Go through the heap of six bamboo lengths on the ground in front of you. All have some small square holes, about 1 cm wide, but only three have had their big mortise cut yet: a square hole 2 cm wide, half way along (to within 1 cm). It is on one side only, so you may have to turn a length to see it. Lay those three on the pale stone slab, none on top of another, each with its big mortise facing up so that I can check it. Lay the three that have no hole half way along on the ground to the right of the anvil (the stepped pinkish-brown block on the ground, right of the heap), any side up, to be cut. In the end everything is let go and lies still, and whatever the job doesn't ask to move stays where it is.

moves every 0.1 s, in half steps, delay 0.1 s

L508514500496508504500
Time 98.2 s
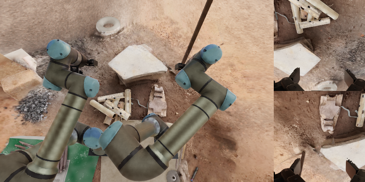C560 R571672385501589545400499505087 L426668390503587549400501504088

L514530503492516508500
L532568505483534515500
L544596506475548521500
L560628503467564525500
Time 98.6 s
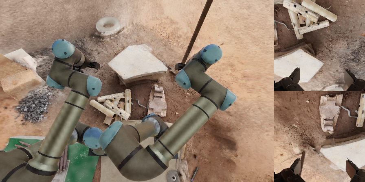C560 R571672385501589545400499505087 L429676391503590542402495517088

L566642499463572524500
L568652495463578522500
L568652493463580520500
L565650489461578516500
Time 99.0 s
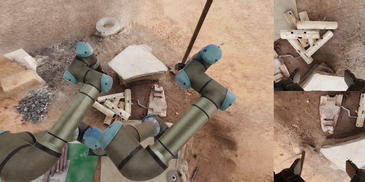C560 R571672385501589545400499505087 L441702391503598519421491561088

L565652485459578512500
L561652479460578508500
L561652477460578506500
L559650473458576502500
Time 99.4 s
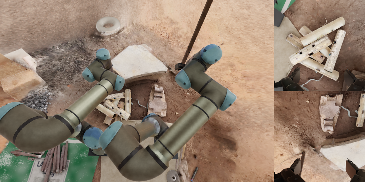C560 R571672385501589545400499505087 L453729388498600493461506592088

L557650471456576498500
L556652467454574494500
L554652464454572492500
L546636466458564490500
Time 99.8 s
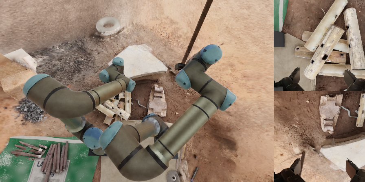C560 R571672385501589545400499505087 L463757382490594468508533594088

L540620468461556488500
L527586475472540491500
L519560481480526493500
L508526492492512498500
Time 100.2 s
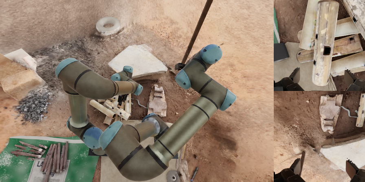C560 R571672385501589545400499505087 L469777376482586452539551577088

L504510498496504500500
hold
hold
hold
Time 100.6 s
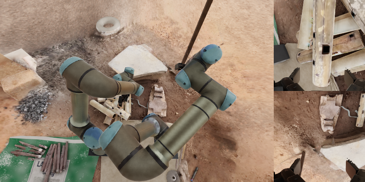C560 R571672385501589545400499505087 L470780376481585450542553574088

L498512494
L495522488500500498500
L487548473500500496500
L484564465500500494500
L482574457500500494500
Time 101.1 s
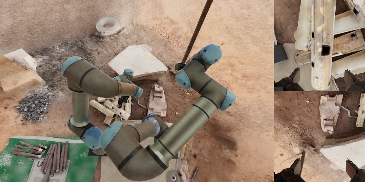C560 R571672385501589545400499505087 L469785373483585451543552574088

L484570459
L488558463
L489548469
L493538476
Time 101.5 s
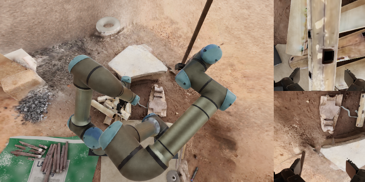C560 R571672385501589545400499505087 L466797366484586451544551574088

L493534480
L497524486
L497516488
L500506494498500498460
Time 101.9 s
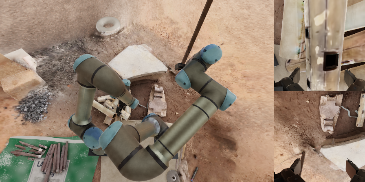C560 R571672385501589545400499505087 L465803363484586451544551574088

L500500498498500498460
L500498500500500500460
L500500500500500500460
L500500500500500500460
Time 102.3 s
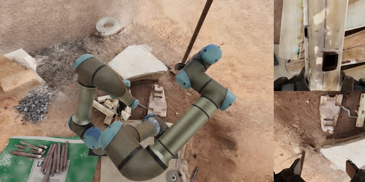C560 R571672385501589545400499505087 L465803362485585450544551574061

L500500500500500500460
L500500500500500500460
hold
L500494500
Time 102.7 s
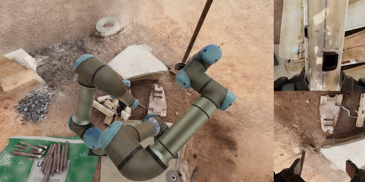C560 R571672385501589545400499505087 L465803363485585450544551574061

L500488500
L502464500
L502444502
L504412508502498500490
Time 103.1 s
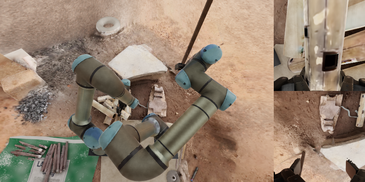C560 R571672385501589545400499505087 L465799362485585450544551574061

L505396516504496502490
L506384542510484508490
L507386562513476515490
L511400599521460521490
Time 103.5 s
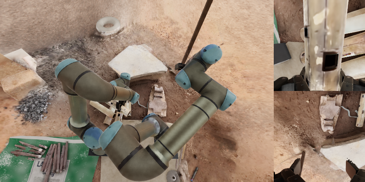C560 R571672385501589545400499505087 L466780367484586452538550578061

L513412619525452523490
L514426639529442525490
L511430643529442527490
L511442647531438527490
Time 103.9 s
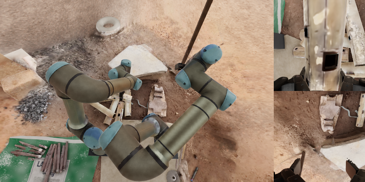C560 R571672385501589545400499505087 L468764389485591462505539592061

L509446649533436526490
L507452650533432524490
L505456652533432522490
L503462652533430520490
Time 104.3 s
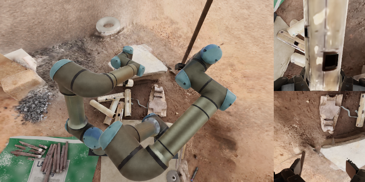C560 R571672385501589545400499505087 L470754417483595474461517591061

L503462652535428518490
L501464654535426516490
L501468656535426516490
L497476656537424514490
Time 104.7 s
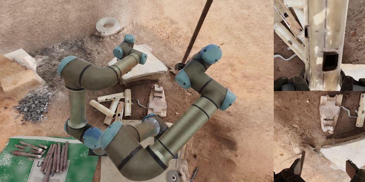C560 R571672385501589545400499505087 L471747445481597488424493564061

L497480656539424512490
L493492656540422508490
L493498656540422506490
L492524632534432504490
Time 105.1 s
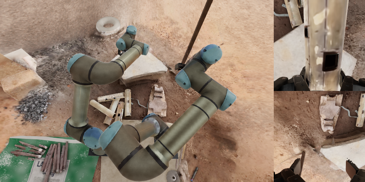C560 R571672385501589545400499505087 L470744474477597502404477517061

L493542612530442501490
L493570570520464501490
L494582546514476501490
L497584516504492500490
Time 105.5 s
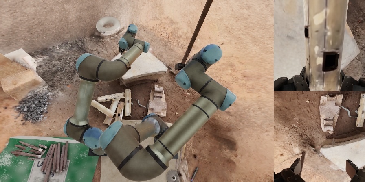C560 R571672385501589545400499505087 L469753493473596511405476480061

L498576506
L498554498
L498540498
L498522500
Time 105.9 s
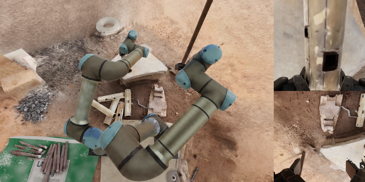C560 R571672385501589545400499505087 L469765494473596511405476478061

L498516500
L498508500
L500504500
hold
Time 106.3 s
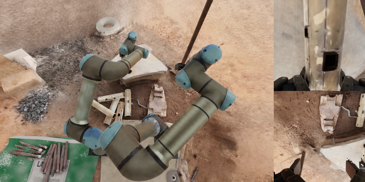C560 R571672385501589545400499505087 L469767494473596511405476478061

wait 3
L500502500
L500504500
L500506500
L500506500
L500506498
L498506498
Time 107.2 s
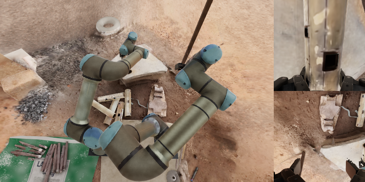C560 R571672385501589545400499505087 L469768494473596511405476478061

L498508498
L500506500
L500506500
L500506500
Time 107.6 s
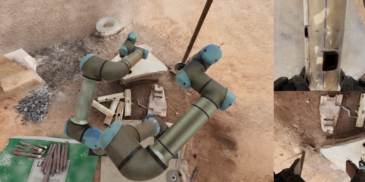C560 R571672385501589545400499505087 L469769494473596511405476478061

L500500500
hold
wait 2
L500500500500500500520
L500500500500500500520
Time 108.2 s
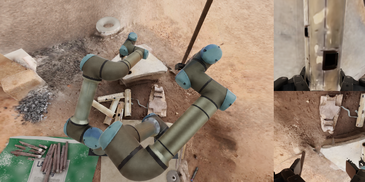C560 R571672385501589545400499505087 L469769494473596511405476478061

L500498500500500500520
L500496500500500500514
L504476498
L506458498
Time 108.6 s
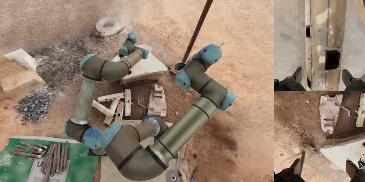C560 R571672385501589545400499505087 L469769494473596511406476478081

L510422496
L510404494
L497402476502488494500
L482416459502478490500
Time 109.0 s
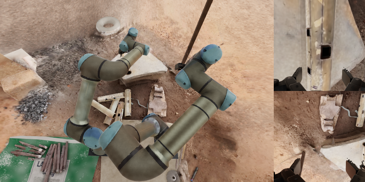C560 R571672385501589545400499505087 L470756493473596511406476477081

L457454424503460484507
L440484403503450480507
L427518379503440476507
L426532372503436474500
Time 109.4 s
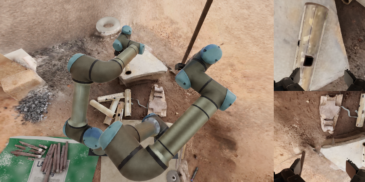C560 R571672385501589545400499505087 L462749479481598506413486453087

L426544366503436476500
L428546367501436476500
L432550365499438478500
L434552365499438478500
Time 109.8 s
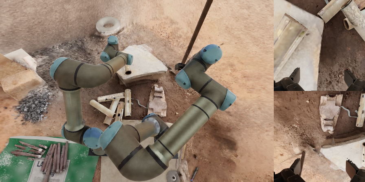C560 R571672385501589545400499505087 L448757454495600502437498422087

L438556365497440478500
L438556365497440478500
L442560365495440480500
L444562367495442480500
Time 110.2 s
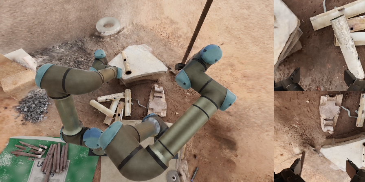C560 R571672385501589545400499505087 L437768429509600501472503404087

L453560382495450482500
L461554394495456484500
L475538425496468490500
L482524449496478492500
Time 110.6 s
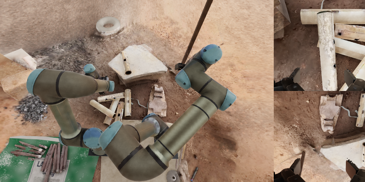C560 R571672385501589545400499505087 L428779408519598501503501400087

L493510478500490496500
L496504490
hold
hold
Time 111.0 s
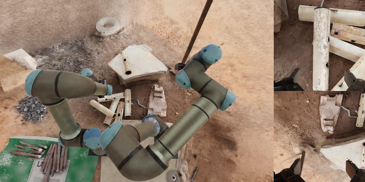C560 R571672385501589545400499505087 L427781403522598503510500401087

hold
L502512500
L504524502
L512554503
L516574503
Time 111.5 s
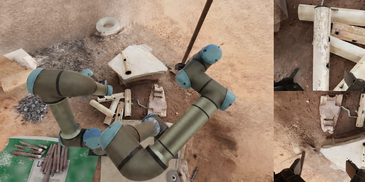C560 R571672385501589545400499505087 L427784404522598503510500401087

L518584501
L516580501
L514568499
L512558499
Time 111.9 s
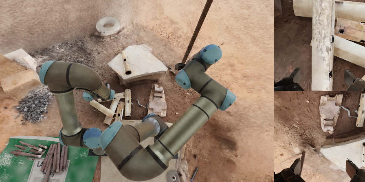C560 R571672385501589545400499505087 L430798404522598503510500401087

L510544498
L508538500
L506526502
L504518502
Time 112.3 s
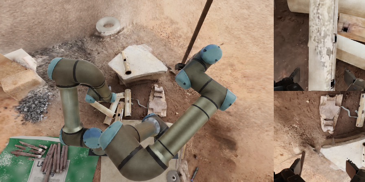C560 R571672385501589545400499505087 L432806404522598502510500401087

L502506500500500500460
L500500500500500500460
L500498502500500500460
L500498502500500500460
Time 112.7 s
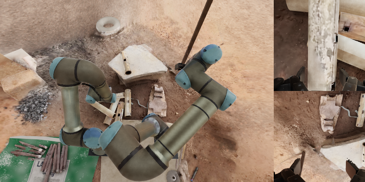C560 R571672385501589545400499505087 L432807404522598502510500401063

L500498502500500500460
L498496500500500500460
L498498500500500500460
L498498500500500500460
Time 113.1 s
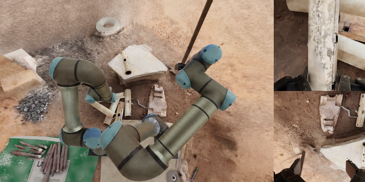C560 R571672385501589545400499505087 L432807404522598502510500401051

hold
hold
R496504502496502508500 L500492500
R490510506491506514500 L500486500
R479520511483514531500 L500464500
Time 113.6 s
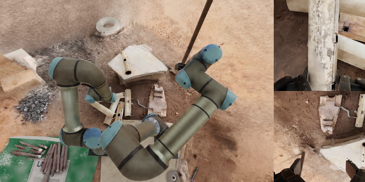C560 R571672386499590544400496506087 L432806404522598502510500401051

R469526515474518541500 L500446502
R459532518461526554500 L502410502
R451536522453528560500 L502390504
R447538522443534559500 L516368511510504494490
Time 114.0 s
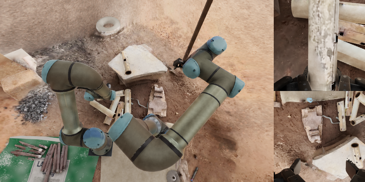C560 R565677388478594528407472522087 L432795404522598502510500401051

R447534520439532557500 L527362517518506491490
R447530518434532549500 L551364528533514483490
R449528518432532547500 L566370537541518482490
R447528518428530541500 L584376544551524476490
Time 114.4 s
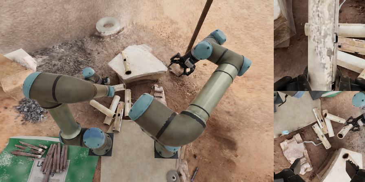C560 R555684392449586499428458555087 L438770408528595514506513401051

R449526518426528539500 L590374544557526475490
R449522520422526532500 L592372538559528475490
R451520520419524528500 L591370534559530477490
R453518520417520522500 L591368528559530479490
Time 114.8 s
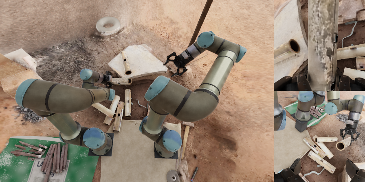C560 R546688395428564473449477583087 L454746415547579540494547412051

R455518520415516520500 L589366526561530479490
R457516522415512516500 L589364518561530479490
R457516522413510514500 L587364514561532479490
R457516524413506510500 L588364508563534481490
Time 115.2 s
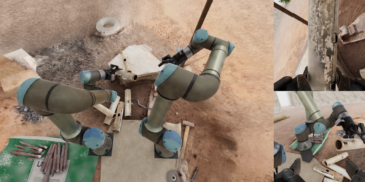C560 R538691398418534454458519589087 L471721420565552555489578439051

R459516526412504506500 L586364504565534483490
R461516528412500504500 L578374498561530485490
R461516528410496502500 L570386493555528486490
R461516530412492502500 L552416492541520490490
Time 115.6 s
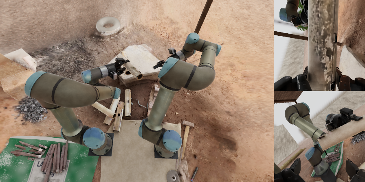C560 R530694403416501445458563565087 L485697421581522555490597477052

R462516532412490500500 L538440492530514493490
R464518534414486498500 L518472495516506497490
R462520534412482498500 L510488498508504498490
R466520532422482496500
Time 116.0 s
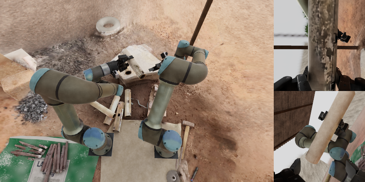C560 R523697409420470448455587518087 L492686419586509551492600495051

R471520531432482497500 L500500500
R481514521454486498500 L500502500
R485512515468490501500
R494506506486496499500
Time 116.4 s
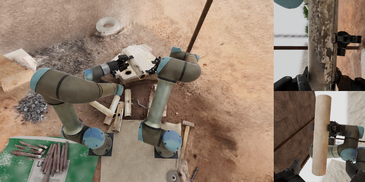C560 R518700413425452455457588479087 L492686419586508550493600496051

R496504504494498500500
hold
hold
hold
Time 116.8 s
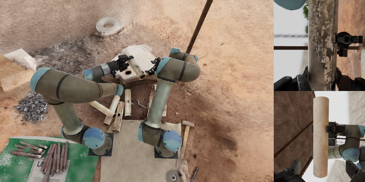C560 R518700414425450456457587475087 L492687419586508550493600496051

hold
R492494496
R484488491
R463474478
R447462470
R434452461
R432450459
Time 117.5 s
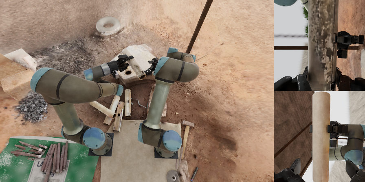C560 R511696410426450456457586474087 L492687419586508550493600496051

R436454459
R442458463
R451466470
R455470472
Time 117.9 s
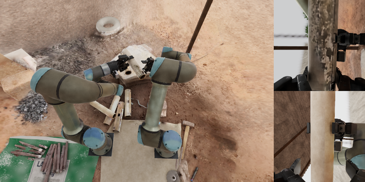C560 R499688403426450456457587474087 L492687419586508550493600496051

R469478481
R479484485
R490492494500500500460
R494496496500500500460
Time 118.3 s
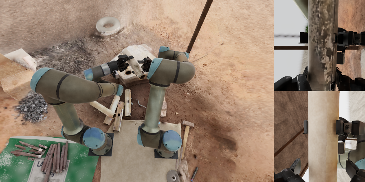C560 R494684400426450456457587474086 L492687419586508550493600496051

R500498500500500500460
R500498500500500500460
R500500500500500500460
R500500500500500500460
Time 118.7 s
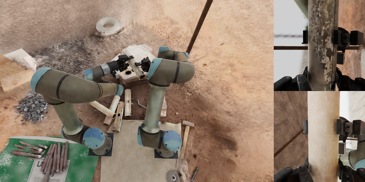C560 R494684400426450456457586474050 L492687419586508550493600496052

R500500500500500500460
R500500500500500500460 L500498500500500500536
L500498500500500500536
L494498496500500500536
